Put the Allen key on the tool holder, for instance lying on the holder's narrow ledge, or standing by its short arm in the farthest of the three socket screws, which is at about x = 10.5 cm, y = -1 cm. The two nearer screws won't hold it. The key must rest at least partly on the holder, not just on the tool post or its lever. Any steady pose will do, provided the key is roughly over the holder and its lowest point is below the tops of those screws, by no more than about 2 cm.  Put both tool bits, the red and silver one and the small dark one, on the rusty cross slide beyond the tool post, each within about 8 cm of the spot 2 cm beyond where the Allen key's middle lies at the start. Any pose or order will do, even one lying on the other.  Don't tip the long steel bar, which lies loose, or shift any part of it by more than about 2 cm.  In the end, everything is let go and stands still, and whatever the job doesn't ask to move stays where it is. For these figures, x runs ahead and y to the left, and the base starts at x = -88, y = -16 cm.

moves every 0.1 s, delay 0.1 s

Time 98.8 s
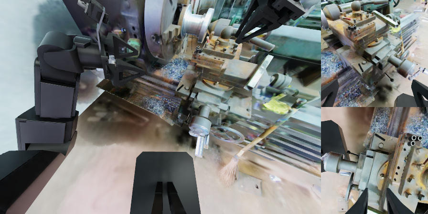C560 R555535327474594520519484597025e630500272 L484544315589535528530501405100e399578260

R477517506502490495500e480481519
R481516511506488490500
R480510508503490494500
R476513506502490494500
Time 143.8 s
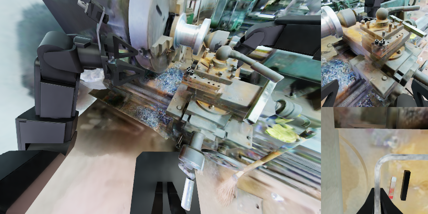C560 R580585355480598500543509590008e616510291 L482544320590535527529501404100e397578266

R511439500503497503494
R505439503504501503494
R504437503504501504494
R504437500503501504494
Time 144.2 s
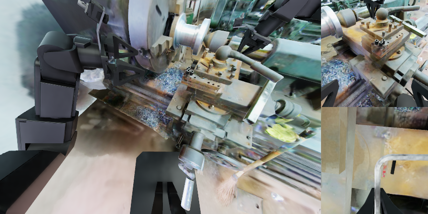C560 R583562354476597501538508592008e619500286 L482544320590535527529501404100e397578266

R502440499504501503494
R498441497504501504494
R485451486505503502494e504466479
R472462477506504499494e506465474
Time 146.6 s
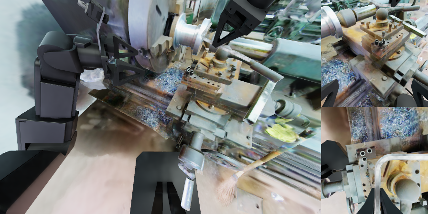C560 R534536323483594529559486580008e611470277 L482544320590535527529501404100e397578266

R493531491499497499494e496517519
R497529495
R499520496
R500516497
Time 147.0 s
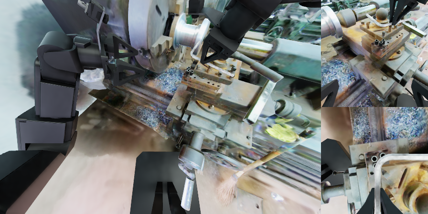C560 R530547322483594528557486581008e608474285 L482544320590535527529501404100e397578266

R499515496
R499512496
R500511496e502510506
R500510496e503511505
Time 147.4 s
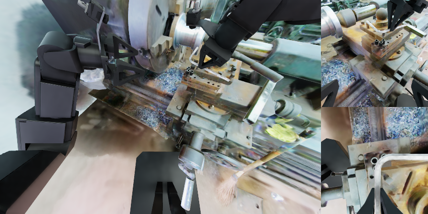C560 R531552322484594528557486581008e607477287 L482544320590535527529501404100e397578266

R500509495
R500505498
R500505498
R501505497
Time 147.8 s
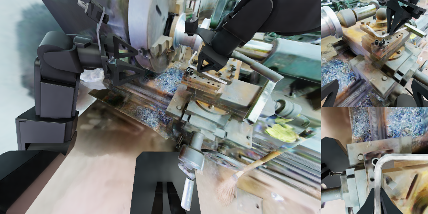C560 R531555322484595528556486581008e607480289 L482544320590535527529501404100e397578266

R501501497
R501500497
R500500497
R500500497
R500500497
R501500497
R501500497
R500500497
R500500498
R500500498
R500500498
R501500498
R502503498
R503506498
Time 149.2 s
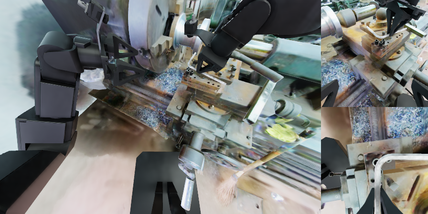C560 R531556322483595528556486581008e607480289 L482544320590535527529501404100e397578266

R503506497
R503506497
R503506498
R504507498e506511501
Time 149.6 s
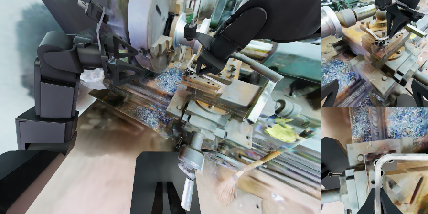C560 R531558322483595528556486582008e607481290 L482544320590535527529501404100e397578266

R503506498e506512501
R502503497
R501501497
R501501497
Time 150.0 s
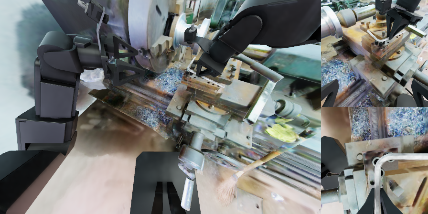C560 R532560322484595528556486582008e608484290 L482544320590535527529501404100e397578266

R502502497
R502502497
R502502497
R501501498
R501501497
R501501498
R501501498
R501501498
R501501498
R502501498
R501501498499500500514
R501500498499500500509
R500500499500500500506
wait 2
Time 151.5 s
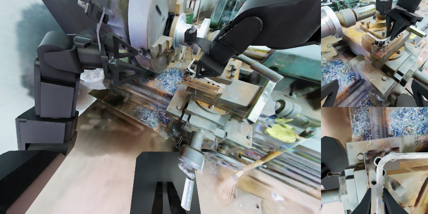C560 R532560322483595527556486582016e608485290 L482544320590535527529501404100e397578266

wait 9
R501496501
R502494502
R502488503
R502483504
R500475502
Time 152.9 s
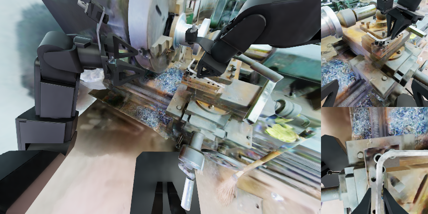C560 R532559321484595527555486582016e609484289 L482544320590535527529501404100e397578266

R500470498
R501459493502501502500
R502452488502500503500e516488477
R506448488504499505500e523493471
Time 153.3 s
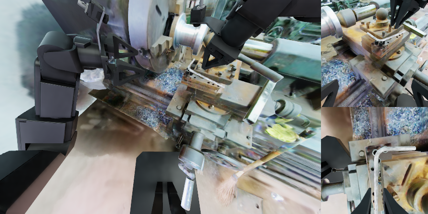C560 R533549320484595527557486581016e611479285 L482544320590535527529501404100e397578266

R509450491505499507500
R508468496504500504500
R502487499
R499499498
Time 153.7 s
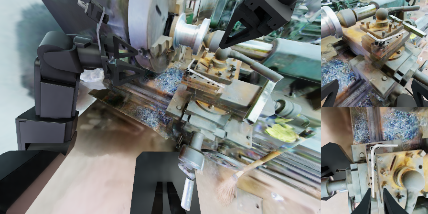C560 R536532313477592533556485581016e620478271 L482545316589535528530501405100e397579261

R499500498
R499500498
R499500498
R498500498
R498500498
R499500498
hold
R499500499
R498500499
R498500499
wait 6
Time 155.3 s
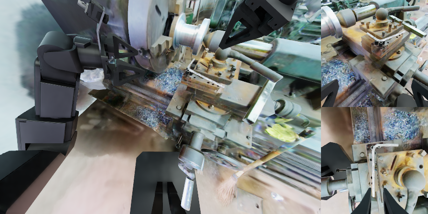C560 R536532312477592532556485582016e620478271 L482545316589535528530501405100e397579261

hold
hold
hold
hold
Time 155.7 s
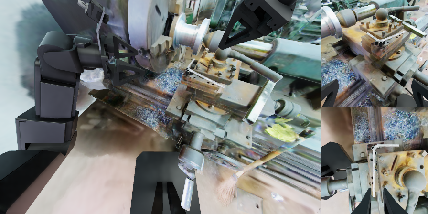C560 R536532312477592532556485582016e620478271 L482545316589535528530501405100e397579261

done
